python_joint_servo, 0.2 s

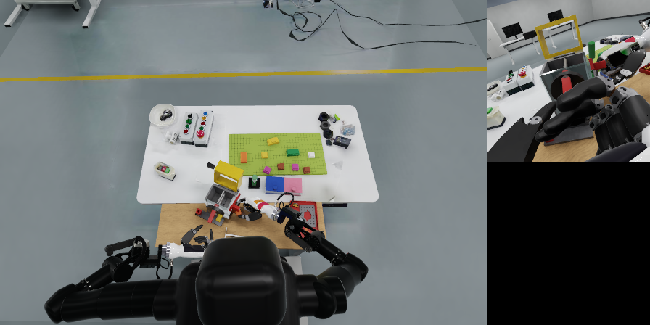R joints 17 -23 42 100 -86 9 -7, 314 1 119, -32 93 -16, 94 33 8, 23, tips -71 113 181, -80 166 200, -69 120 145, -87 120 134, -108 124 126. L joints 8 68 -56 -126 -97 30 28, 233 124 188, 90 -37 -24, -43 -86 -26, 31, tips -1 140 171, 4 195 183, 17 143 132, 32 153 122, 53 161 116. Camera 17 -17 1193, 45 -1 -89, -1 -100 0
right.servo_j([0.304, -0.400, 0.732, 1.746, -1.499, 0.164, -0.119])
right.gripper.move(0.023)
right.move_thumb(-0.071, 0.113, 0.181)
right.move_index(-0.080, 0.166, 0.200)
right.move_middle(-0.069, 0.120, 0.145)
right.move_ring(-0.087, 0.120, 0.134)
right.move_little(-0.108, 0.124, 0.126)
left.servo_j([0.147, 1.193, -0.979, -2.204, -1.687, 0.519, 0.494])
left.gripper.move(0.031)
left.move_thumb(-0.001, 0.140, 0.171)
left.move_index(0.004, 0.195, 0.183)
left.move_middle(0.017, 0.143, 0.132)
left.move_ring(0.032, 0.153, 0.122)
left.move_little(0.053, 0.161, 0.116)

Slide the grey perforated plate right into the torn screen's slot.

right.servo_j([0.302, -0.393, 0.730, 1.743, -1.502, 0.158, -0.112])
right.gripper.move(0.046)
right.move_thumb(-0.072, 0.108, 0.181)
right.move_index(-0.080, 0.175, 0.201)
left.gripper.move(0.036)
left.move_index(0.004, 0.194, 0.183)
